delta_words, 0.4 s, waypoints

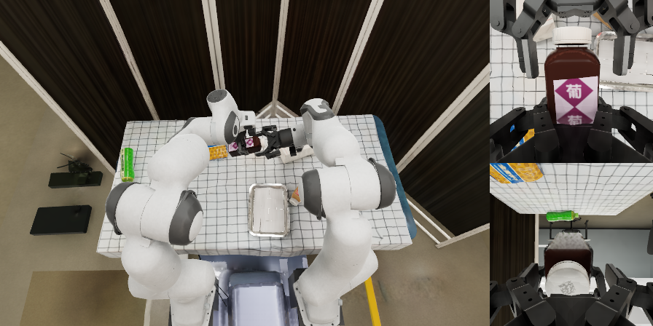R 21 983 637, -96 26 -6, 7 0 -100, 85. L -20 1004 639, 26 97 1, 4 0 -100, 46. Camera 1253, -2 87 49, 100 2 0

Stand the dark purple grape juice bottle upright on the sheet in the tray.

R left 3 down 3 away 5 cw 1 close 45 L right 0 tipaway 0 close 40
